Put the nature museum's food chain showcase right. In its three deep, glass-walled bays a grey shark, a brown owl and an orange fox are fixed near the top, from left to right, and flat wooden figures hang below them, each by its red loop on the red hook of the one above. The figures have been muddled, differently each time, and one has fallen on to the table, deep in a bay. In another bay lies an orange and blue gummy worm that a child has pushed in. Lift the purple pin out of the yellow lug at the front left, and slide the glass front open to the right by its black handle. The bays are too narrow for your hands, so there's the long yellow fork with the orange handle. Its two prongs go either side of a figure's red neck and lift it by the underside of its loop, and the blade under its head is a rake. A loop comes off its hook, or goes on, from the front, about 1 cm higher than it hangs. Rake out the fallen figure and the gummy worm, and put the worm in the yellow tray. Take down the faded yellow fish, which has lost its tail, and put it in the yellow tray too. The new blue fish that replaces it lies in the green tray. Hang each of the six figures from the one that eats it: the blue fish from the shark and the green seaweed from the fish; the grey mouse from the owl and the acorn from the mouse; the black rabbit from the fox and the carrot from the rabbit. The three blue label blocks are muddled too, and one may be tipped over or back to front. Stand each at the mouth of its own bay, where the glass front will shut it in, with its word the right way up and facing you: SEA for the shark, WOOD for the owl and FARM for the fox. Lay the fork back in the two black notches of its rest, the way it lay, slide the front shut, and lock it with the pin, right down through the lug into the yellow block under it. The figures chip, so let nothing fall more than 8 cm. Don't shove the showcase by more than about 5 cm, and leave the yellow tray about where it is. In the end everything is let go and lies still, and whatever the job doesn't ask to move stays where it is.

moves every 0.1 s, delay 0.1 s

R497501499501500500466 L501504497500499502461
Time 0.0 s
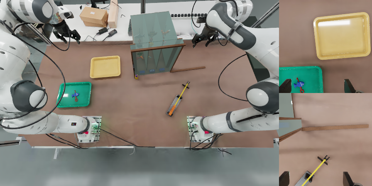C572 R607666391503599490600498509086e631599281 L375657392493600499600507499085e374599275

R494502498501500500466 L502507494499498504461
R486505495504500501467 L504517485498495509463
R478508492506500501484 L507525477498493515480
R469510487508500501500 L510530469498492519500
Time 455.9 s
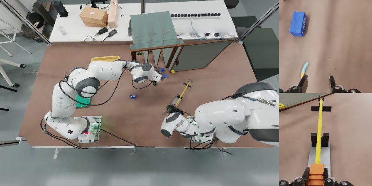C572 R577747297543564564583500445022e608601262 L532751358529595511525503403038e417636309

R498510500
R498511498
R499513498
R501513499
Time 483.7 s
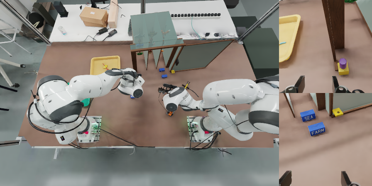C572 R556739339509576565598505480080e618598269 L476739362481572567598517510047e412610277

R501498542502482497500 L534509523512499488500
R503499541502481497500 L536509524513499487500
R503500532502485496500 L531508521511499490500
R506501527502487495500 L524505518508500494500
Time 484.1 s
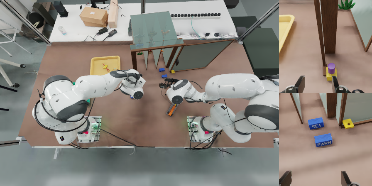C572 R558738352498577564600506495080e618599271 L482742365487568572599504514047e416613278

R505501522502488495500 L519502516506501497500
R506502520502488495500 L515499515506501498500
R507502518502489495500 L513497514506501498500
R506502515502491495500 L513497513506501499500
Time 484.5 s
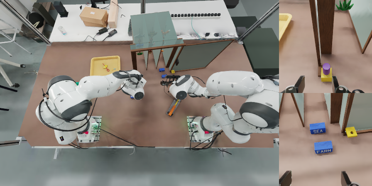C572 R561738357494577564600504504080e617599271 L484743366488568573599502515047e418614279

R505502513502492496500 L513498513505502499500
R504503511502493496500 L511499510504501499500
R504503510501493497500 L508501507503501500500
R504504510501494497500e480505497 L504502504
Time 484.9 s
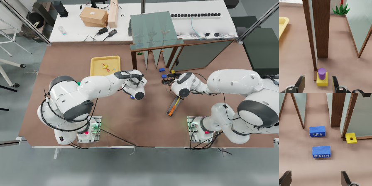C572 R563737360492577563600503510080e616599272 L487742369490565575599500513047e420615279

R503504508501494497500 L501501502
R500505505501496497500
R498506502501497497500 L498498500
R496506500501497497500 L498497499
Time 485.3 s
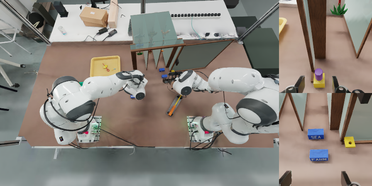C572 R565736362491577563599502512080e616599273 L488743369490564576599501513047e421617279

R496506499501497497500 L498497499
R497506499501497497500 L498497499
R499506501501498497500 L498497499
R501506502 L498497499
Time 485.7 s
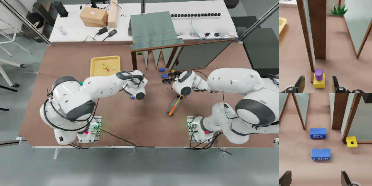C572 R563737362490577563599502514080e615600272 L488743369490564576599501513047e421617279

R502504502 L498497499
R502502502 L498497499
L498498499
L498498498
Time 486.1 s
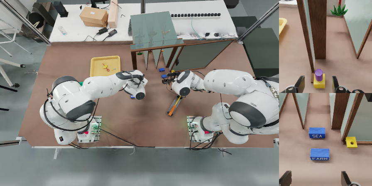C572 R564738362492577564599499514080e610601271 L487743369489564576599501513047e421617279

L498499498
L498500498
L498500498
L498501498
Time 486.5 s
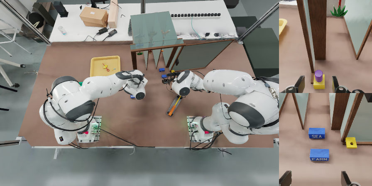C572 R564738363492576564599499514080e609601271 L487742369489564576599500513047e421616279

L498501498
hold
hold
hold
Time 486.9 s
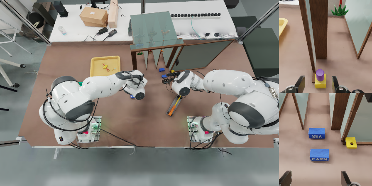C572 R564738363492576564599499514080e609601271 L487743369489564576599501513047e421616279

hold
hold
hold
hold
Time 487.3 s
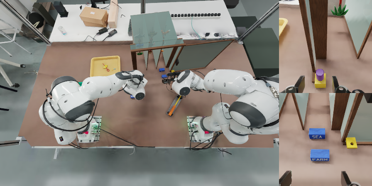C572 R563738363491577564599500514080e610601271 L487743369489564576599501513047e421616279

R501501498
R502502498
R502502498
R502502498
R502501499
